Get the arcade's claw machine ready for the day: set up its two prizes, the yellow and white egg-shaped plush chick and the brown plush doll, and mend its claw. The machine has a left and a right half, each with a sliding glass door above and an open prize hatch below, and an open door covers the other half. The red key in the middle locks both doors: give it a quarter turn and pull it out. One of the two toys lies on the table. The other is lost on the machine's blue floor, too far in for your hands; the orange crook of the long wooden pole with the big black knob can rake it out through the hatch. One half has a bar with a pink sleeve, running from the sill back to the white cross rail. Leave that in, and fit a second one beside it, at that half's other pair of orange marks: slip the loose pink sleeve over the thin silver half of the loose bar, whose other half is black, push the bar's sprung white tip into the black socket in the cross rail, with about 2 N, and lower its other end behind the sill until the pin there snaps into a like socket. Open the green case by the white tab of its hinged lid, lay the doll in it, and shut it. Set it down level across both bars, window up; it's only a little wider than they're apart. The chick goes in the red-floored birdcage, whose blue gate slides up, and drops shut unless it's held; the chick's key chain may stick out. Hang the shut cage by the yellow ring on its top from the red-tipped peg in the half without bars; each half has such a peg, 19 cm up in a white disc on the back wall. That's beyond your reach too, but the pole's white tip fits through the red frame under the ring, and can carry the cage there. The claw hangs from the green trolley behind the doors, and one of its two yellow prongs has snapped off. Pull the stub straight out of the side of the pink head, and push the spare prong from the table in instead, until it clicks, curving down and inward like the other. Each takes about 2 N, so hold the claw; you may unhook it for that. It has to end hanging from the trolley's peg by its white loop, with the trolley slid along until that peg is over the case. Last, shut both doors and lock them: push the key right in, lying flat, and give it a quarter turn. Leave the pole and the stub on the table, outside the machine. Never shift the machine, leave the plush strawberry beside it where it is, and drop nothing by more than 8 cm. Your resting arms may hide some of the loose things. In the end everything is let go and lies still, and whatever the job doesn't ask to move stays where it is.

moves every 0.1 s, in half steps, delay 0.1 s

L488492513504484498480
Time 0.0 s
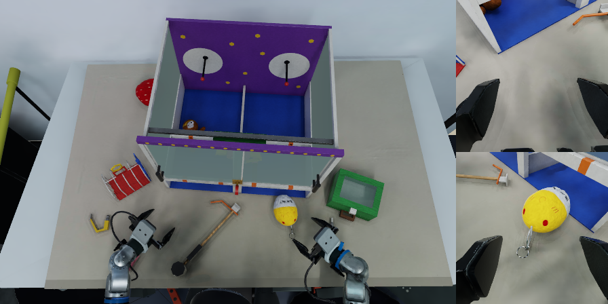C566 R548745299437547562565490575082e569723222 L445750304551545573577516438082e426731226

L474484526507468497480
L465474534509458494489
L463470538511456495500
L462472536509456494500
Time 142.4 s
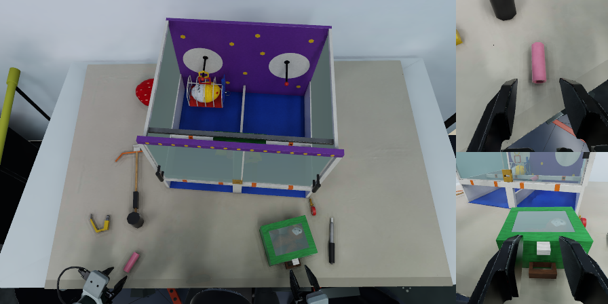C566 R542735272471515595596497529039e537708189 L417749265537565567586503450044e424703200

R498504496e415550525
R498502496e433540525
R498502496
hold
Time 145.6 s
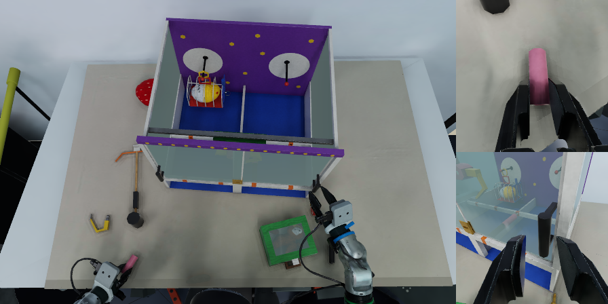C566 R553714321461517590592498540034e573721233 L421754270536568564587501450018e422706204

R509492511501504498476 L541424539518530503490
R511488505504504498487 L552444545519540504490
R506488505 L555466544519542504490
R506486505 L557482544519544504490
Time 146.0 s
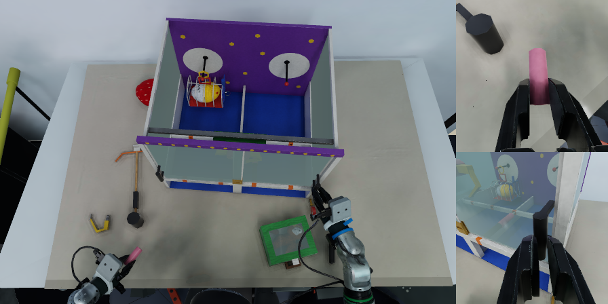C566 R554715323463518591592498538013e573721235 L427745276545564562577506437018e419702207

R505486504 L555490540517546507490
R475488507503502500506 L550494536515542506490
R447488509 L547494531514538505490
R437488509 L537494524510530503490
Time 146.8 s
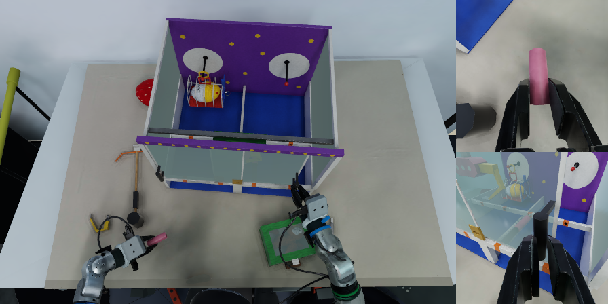C566 R538715324462520590592497540013e570725242 L442744288566561545541520411018e414706224

R429490510 L544492524510532503490
R434490509 L541490525510530503490
R434490509 L545488523512530501490
R430490509 L552484523510532503490
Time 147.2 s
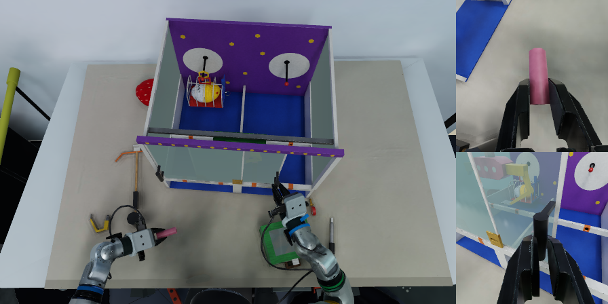C566 R525715325462520590592497540013e565728250 L449743293571560536525526407018e413706233

R434490509e466506547 L551482522510530503490
R447490509e472504539 L557476516509528501490
R454492506 L564470514508526503490
R455490507 L573458515509528504490
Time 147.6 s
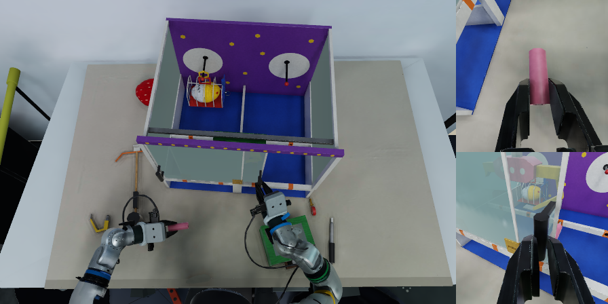C566 R514715326462520590592496539013e560729257 L458740298575560527509531405018e414707241

R463490508 L573454511508526503490
R467490508 L573454508506522502490
R468490507 L574454504504520501490
R479490505 L552464500504514501490
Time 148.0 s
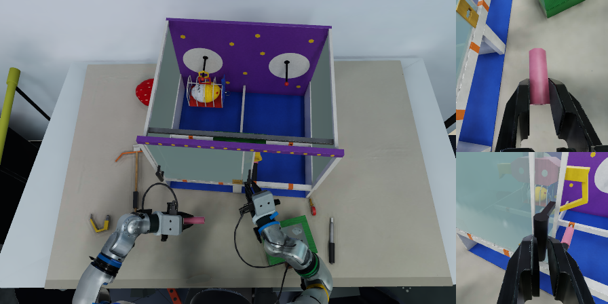C566 R507715326462519590592496539013e555730261 L471733301577561519495535406018e416708250

R492490504 L527480497503508500490
R499490504 L510490497
R502490504504502501521 L509484501507504497490
R505490504504502501521 L509482501507504497490
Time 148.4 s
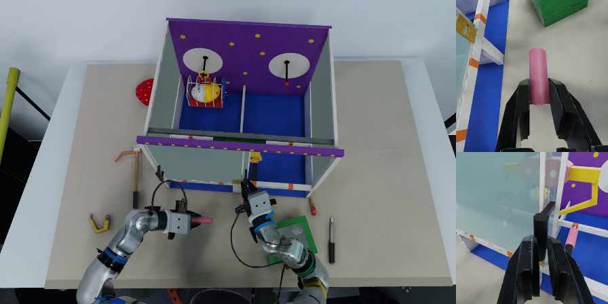C566 R506715327463519591592496539016e553730263 L475731301577562516492533406018e417708254

R502494501503500500513 L509482501507504497490
R500494500 L509482501507504497490
R516494477502500501507 L506486502505504496490
R535494451500502500506 L504488501
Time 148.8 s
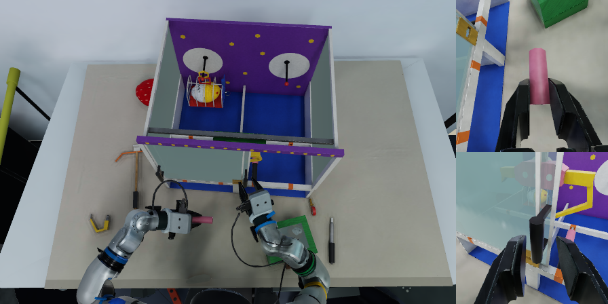C566 R507714327463518591592496538035e554730262 L475731301577562516491535407018e417708254

R543494433 L502492501
R525490451 L500496503
R536496467497502500500
R554506477493506500500
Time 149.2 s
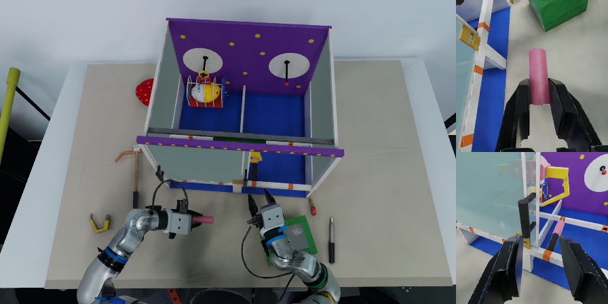C566 R514713318465519592593496537039e560730254 L476729301578560516490536407018e417708254

R573516474490510500500
R551508480494506501500
R552504483496506502500
R558506480494506501500
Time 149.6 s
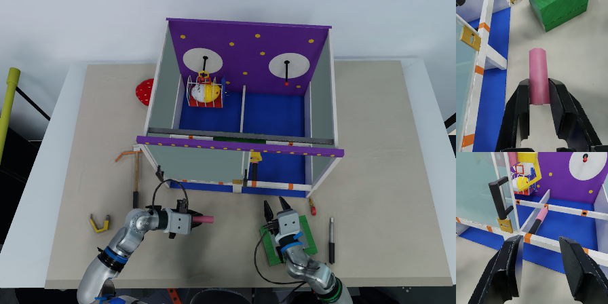C566 R525716314470524592595497532039e566729244 L476729301578560516490536407018e417708254

R575514475493508500500
R553504484497506500500
R558504485497506500500e514480443
R566506483496508499500e512476439
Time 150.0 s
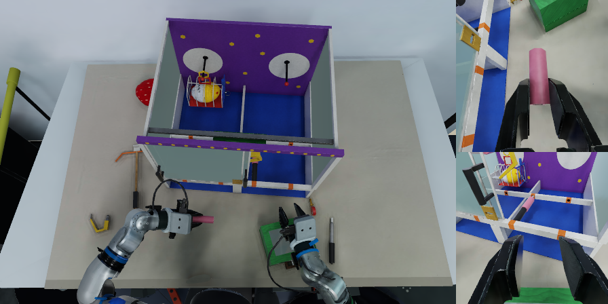C566 R536719310473529592596499529039e569726233 L476729301578560516490536407018e417708254

R582514478491512499500
R561502487498510499500
R562510483495510496500
R566522476491510499500
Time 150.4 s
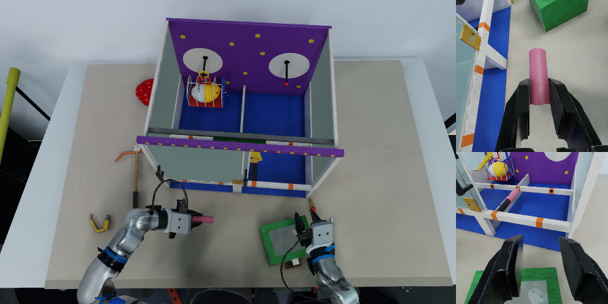C566 R547722307477533592597500524039e570723223 L476729301578560516491536407018e417708254

R578532470487514498500
R560522479491510499500
R557526475490512497500e494480464
R558536468485512497500e492478460
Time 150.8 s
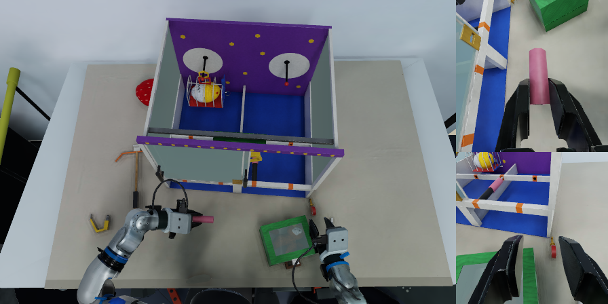C566 R557726302482538591598502519039e568721216 L476729301578560516491536407018e417708254

R568542460484514496500
R550528472490510497500
R543536467488514496500
R539548459485516497500
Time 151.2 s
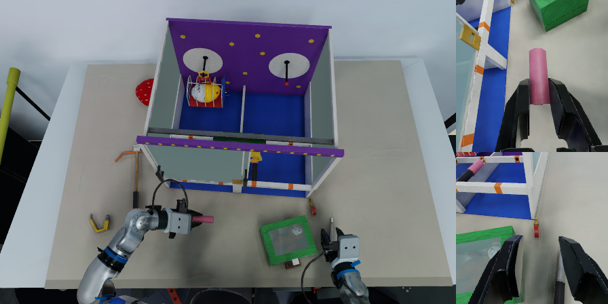C566 R566732297488546588599502513039e566718210 L476729301578560516491536407018e417708254

R541558450481520496500
R530546462485514497500
R519542467488512496500
R512540469490512497500
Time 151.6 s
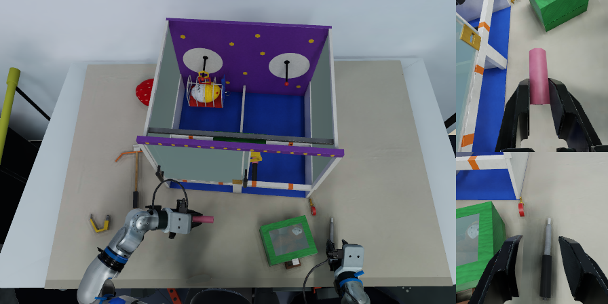C566 R572740290496553585600501503039e563718205 L476729301578560516491536407018e417708254

R508540469490514497500
R504532474491510496500e487490481
R502526477491508496500e490486483
R501522481492506497500
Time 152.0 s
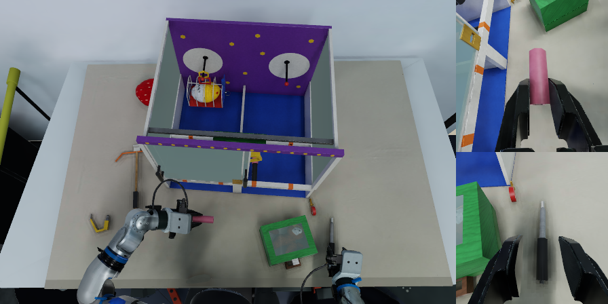C566 R573746286502557582600501497039e559718202 L476729301578560516491536407018e417708254

R502518484496506499500
R503520482494506498500
R504520481494506498500
R503520482494506498500
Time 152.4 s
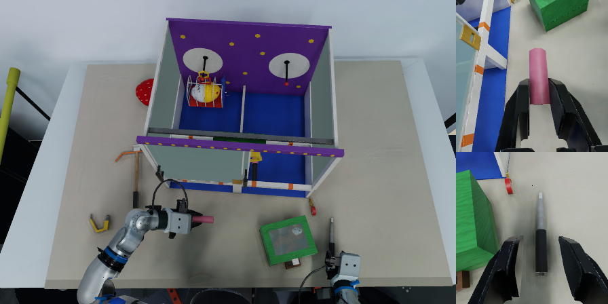C566 R573749284505559581600500494039e558718201 L476729301578560516491536407018e417708254

R503514485494504498500
R503510490496504499500
R503508490
R501508491e502488494
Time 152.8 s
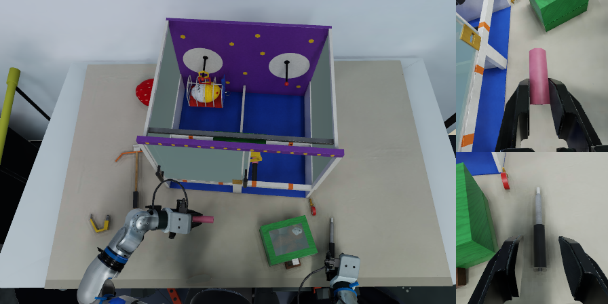C566 R574750283507559580600499492039e557718200 L476729301578560516491536407018e417708254

R501506491e504488495
R501506491
R499504494
R498504496
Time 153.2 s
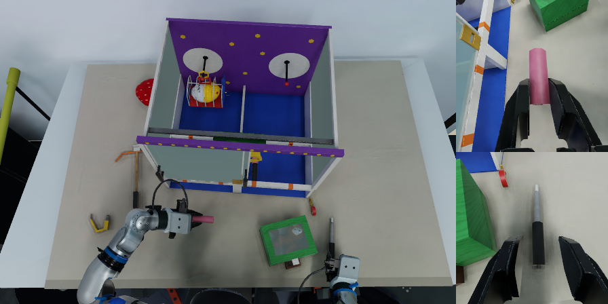C566 R574751282508560580600499491039e557717200 L476729301578560516491536407018e417708254

hold
hold
hold
hold
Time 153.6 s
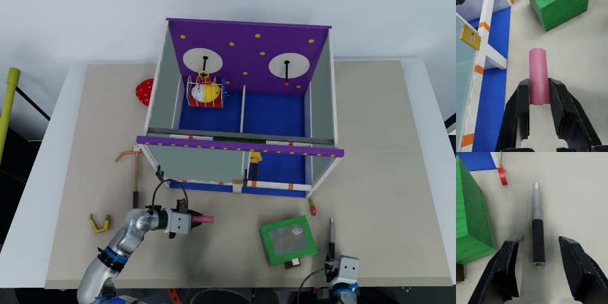C566 R574751282508561579600499491039e557717200 L476729301578560516491536407018e417708254

R501514513500498500500
R501530526
R504540532498498499493
R506540529497498498493
R507534527
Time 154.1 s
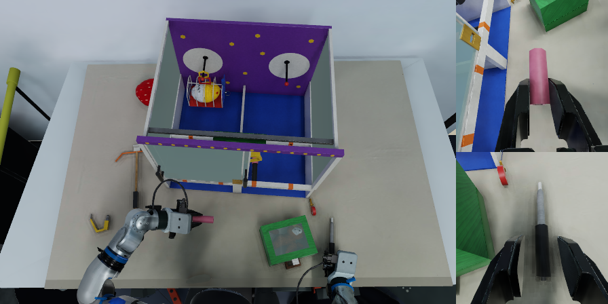C566 R573755286506560580600500492035e559720203 L476729301578560516491536407018e417708254

R507530527
R506520516500500497468
R504510508500500497468
R503502502500500497482
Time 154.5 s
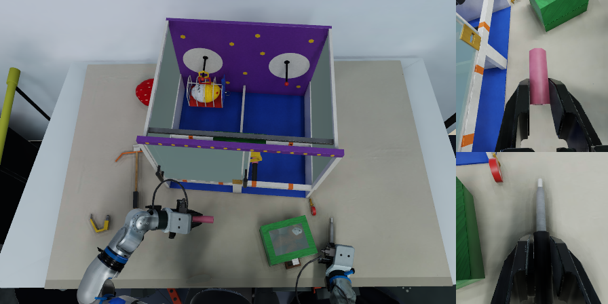C566 R574760290506560579600500493017e560723207 L476729301578560516491536407018e417708254

R502502501498500499485
R502502501498500499485
R502502501498498499485
hold
hold
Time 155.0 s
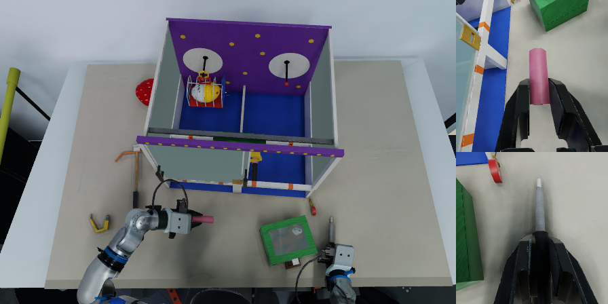C566 R574760290506560579600500493015e560723208 L476729301578560516491536407018e417708254

hold
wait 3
R494466501500496500490
R489428502504490501490
R469414509512474504490
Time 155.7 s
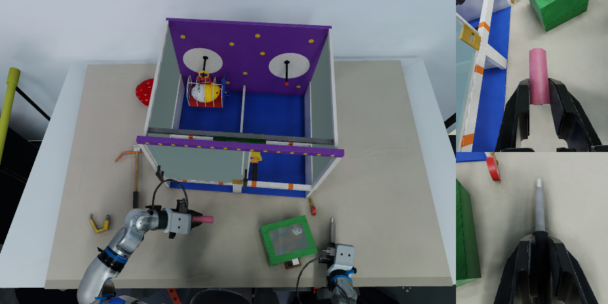C566 R575758290506562578600498494015e561722208 L476729301578560516491536407018e417708254

R457420516519464504490
R451434517521458505490
R450434518524458505490
R447436519522458504490
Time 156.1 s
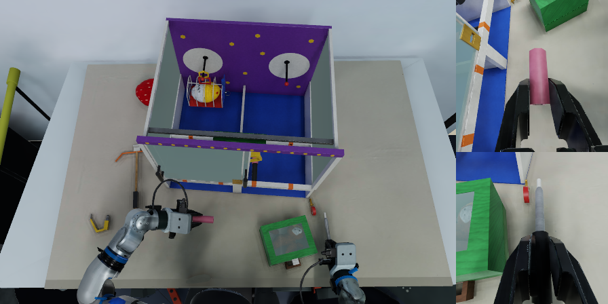C566 R568746291488556582599500514015e564717207 L476729301578560516491536407018e417708254

R446440518520456502490
R440444518518456503490
R437446519515456503490
R429452523510456503490
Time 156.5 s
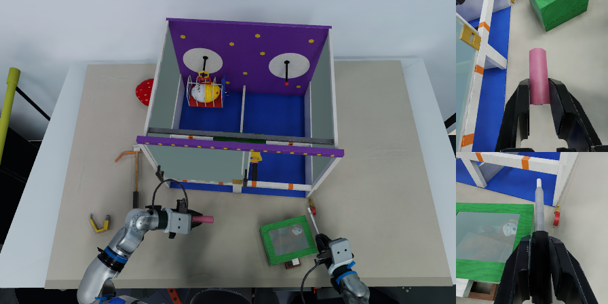C566 R558738294466549580592499539015e568714209 L476729301578560516491536407018e417708254

R421456524509454504490
R418466522505454504490
R420474519503454502490
R426482514504456498490
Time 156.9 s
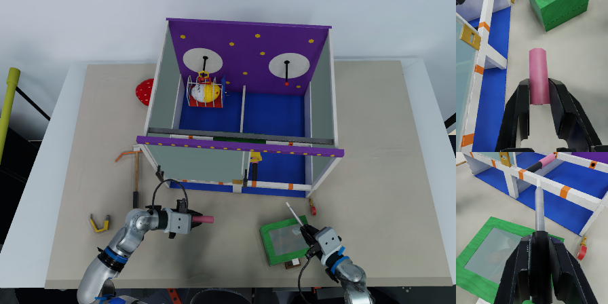C566 R544731298446546570578496563015e573712218 L476729301578560516491536407019e417708254

R430488509505458496490
R435490505507458493490
R439494506511458488490
R444498502512460487490
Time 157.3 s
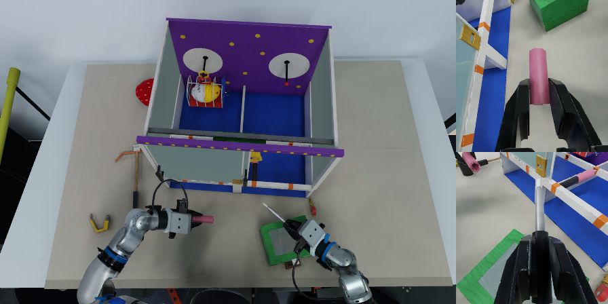C566 R532729300431547555559491580015e577710228 L476729301578560516491536407019e417708254

R446500500513460485490
R448502497513460485490
R451504497514460483490
R468504497510474490490
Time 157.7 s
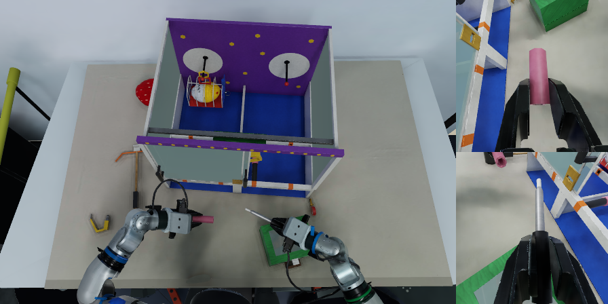C566 R523729300424551542536480591015e578709236 L476729301578560516491536407019e417708254

R472504497509476491490
R471500499509476491490
R469494502511474491490
R478498499506484495490
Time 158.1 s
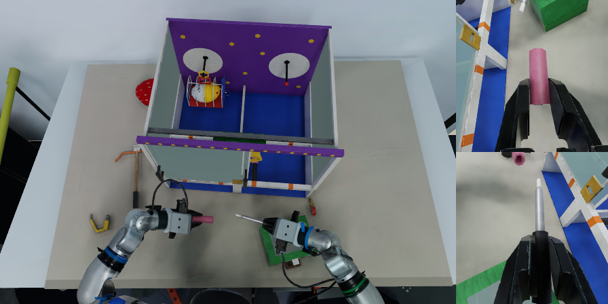C566 R517730299423554532521473594015e578709242 L476729301578560516491536407019e417708254

R484498498505486496490
R483494500508486496490
R479492502511484495490
R478494499511484495490
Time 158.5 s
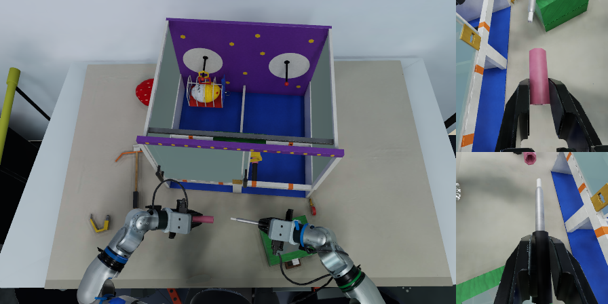C566 R514731299422557527512471595016e577710245 L476729301578560516491536407019e417708254

R478494499508484496490
R483492500507486497490
R489492502506492499490
R496492502
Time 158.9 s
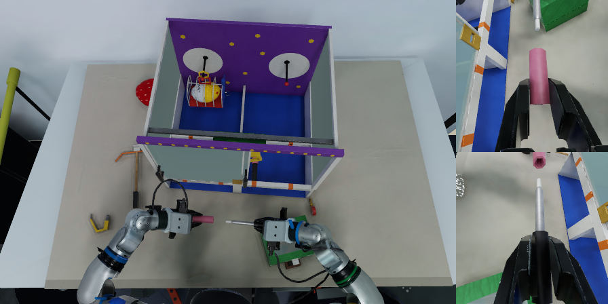C566 R512732298422559523503468595016e576710248 L476729301578560516491536407019e417708254

R495488504506496502490
R495488504506496502490
R495488504505498504490
R496490502
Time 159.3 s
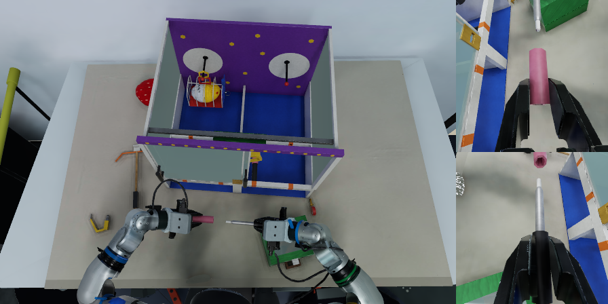C566 R512732298422559522502467594016e576710249 L476729301578560516491536407019e417708254

R497492500
R497494500
R497496500
hold
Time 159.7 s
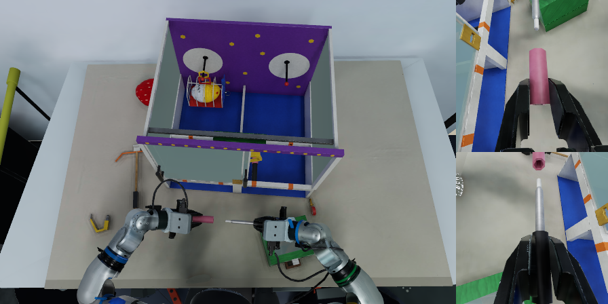C566 R511731299422558523502466594016e576710249 L476729301578560516491536407019e417708254

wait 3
L511500498
L522500496500500497490
L531500495
L531502495500502497490
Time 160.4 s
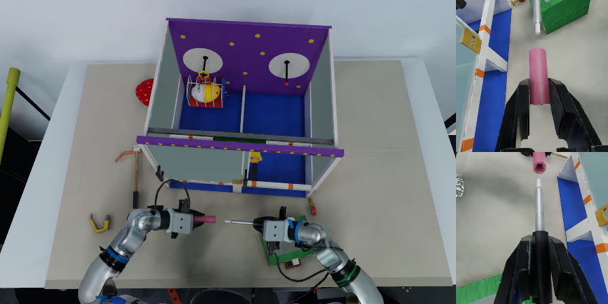C566 R511731299422558523503466594016e576710249 L478729301579559516491536407019e418709255

L528502495
L523502495
L522502496
L522502496
